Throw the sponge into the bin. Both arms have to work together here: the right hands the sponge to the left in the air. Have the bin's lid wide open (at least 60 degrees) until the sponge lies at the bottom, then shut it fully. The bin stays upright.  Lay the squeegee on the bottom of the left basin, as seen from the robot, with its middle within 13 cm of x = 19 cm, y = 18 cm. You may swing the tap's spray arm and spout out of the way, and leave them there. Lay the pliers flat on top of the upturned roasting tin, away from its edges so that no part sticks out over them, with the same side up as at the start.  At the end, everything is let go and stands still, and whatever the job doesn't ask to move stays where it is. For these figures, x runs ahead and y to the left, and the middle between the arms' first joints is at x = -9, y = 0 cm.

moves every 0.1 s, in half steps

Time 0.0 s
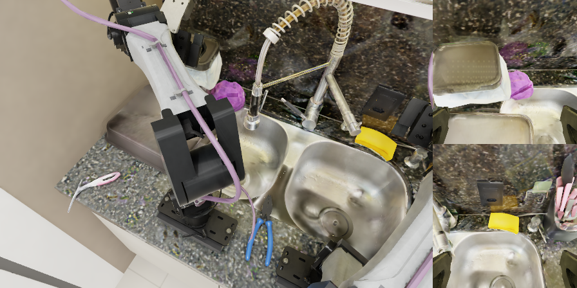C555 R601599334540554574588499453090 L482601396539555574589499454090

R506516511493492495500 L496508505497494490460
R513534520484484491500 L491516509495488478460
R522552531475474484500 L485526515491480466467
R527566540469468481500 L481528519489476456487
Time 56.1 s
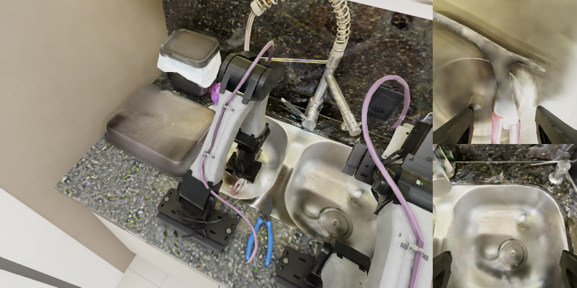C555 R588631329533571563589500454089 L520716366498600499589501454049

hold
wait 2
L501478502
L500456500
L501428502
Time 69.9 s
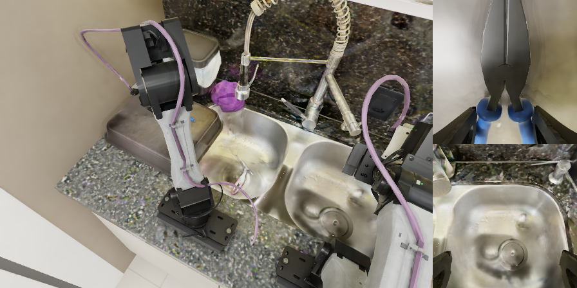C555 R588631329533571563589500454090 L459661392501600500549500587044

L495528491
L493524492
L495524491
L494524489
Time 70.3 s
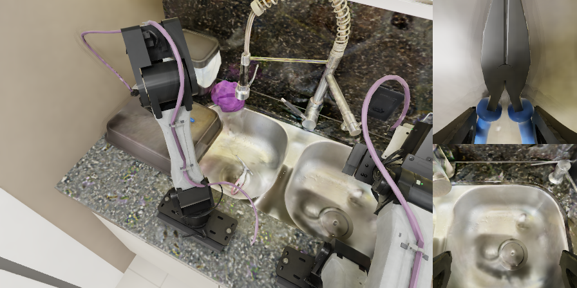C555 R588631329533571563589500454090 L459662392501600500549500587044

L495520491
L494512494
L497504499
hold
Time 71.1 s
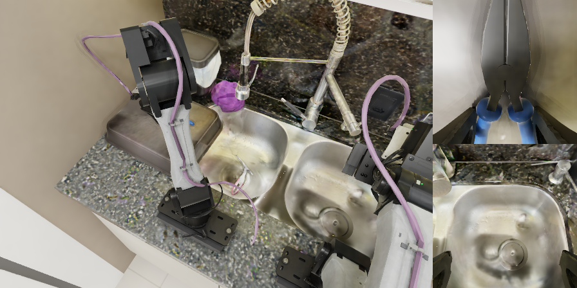C555 R588631329533571563589500454090 L458664391501600498549501587053

L499500498500500500517
hold
hold
hold
L502482499500500500528
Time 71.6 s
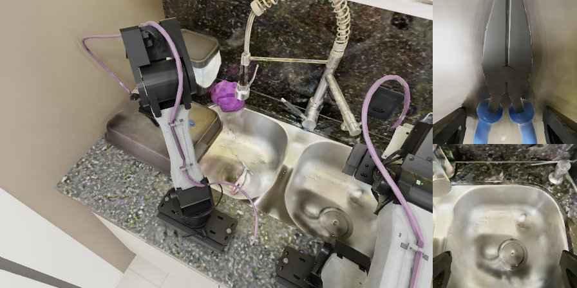C555 R588631329533571563589500454090 L458664391501600498548501587068

L502464499500500500528
L502442499500500500515
L500420504
L499404507
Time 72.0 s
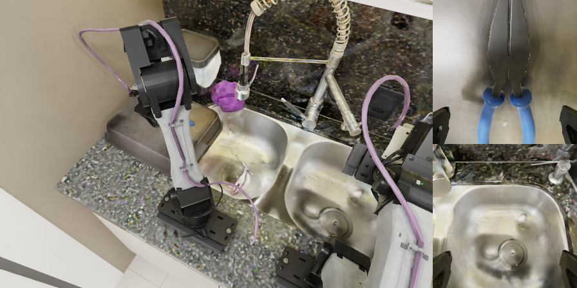C555 R588631329533571563589500454090 L458659391501600497548502587089

L501400502
L503412496
L504424491
L505448488
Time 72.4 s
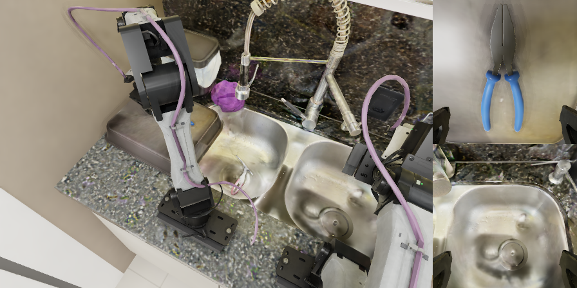C555 R588631329533571563589500454090 L458648392501600498548501587089

L506464490
L503474494
L502476499
L499476503
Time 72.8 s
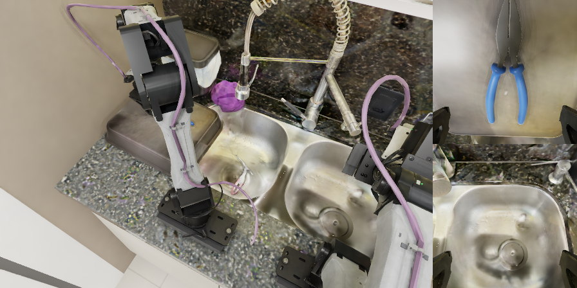C555 R588631329533571563589500454090 L458647391502600496548503587089

L500476504
L500478504
L501484502
L500494500
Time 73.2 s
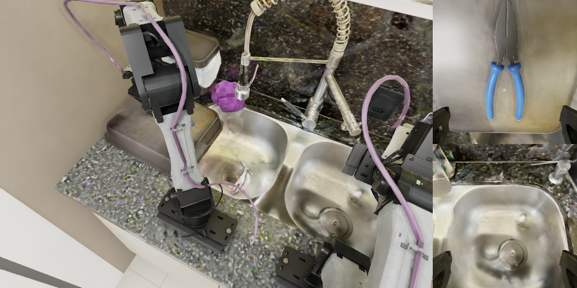C555 R588631329533571563589500454090 L458644391501600498548501587089

hold
hold
hold
hold
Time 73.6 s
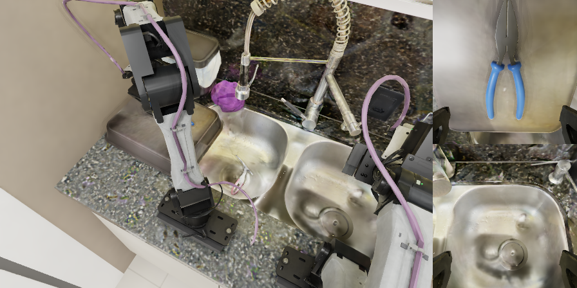C555 R588631329533571563589500454090 L458644391501600498548501587089

hold
hold
hold
hold
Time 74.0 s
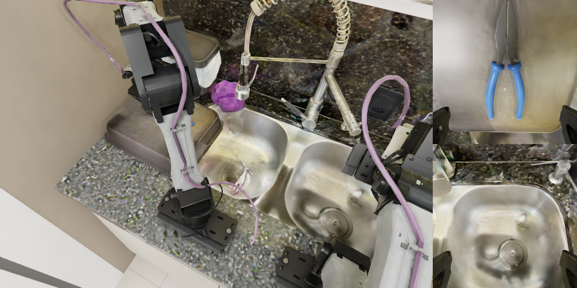C555 R588631329533571563589500454090 L458644391501600498548501587089

hold
hold
hold
hold
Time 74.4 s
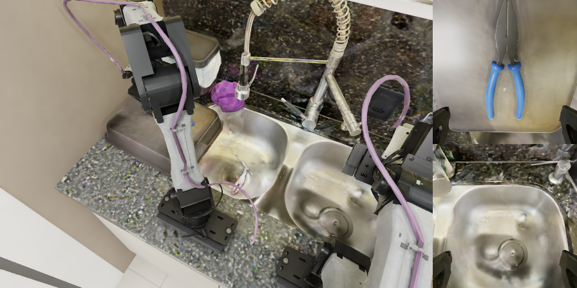C555 R588631329533571563589500454090 L458644391501600498548501587089

done
